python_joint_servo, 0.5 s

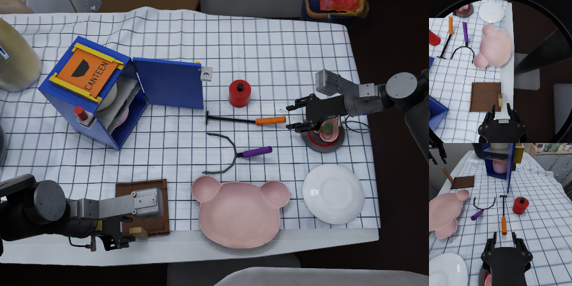R joints 43 34 -50 -51 19 -4 68, 502 -130 58, 9 77 -63, 99 -11 0, 44. L joints 15 107 23 -132 -38 23 -32, 222 252 111, 2 -30 -95, -99 -13 2, 34. Camera 116 73 856, 37 -1 -93, -1 -100 0
right.servo_j([0.757, 0.594, -0.873, -0.885, 0.324, -0.074, 1.190])
right.gripper.move(0.044)
left.servo_j([0.258, 1.872, 0.401, -2.297, -0.663, 0.396, -0.563])
left.gripper.move(0.034)

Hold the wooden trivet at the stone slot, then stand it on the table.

left.servo_j([0.332, 1.793, 0.319, -2.301, -0.539, 0.482, -0.607])
left.gripper.move(0.036)
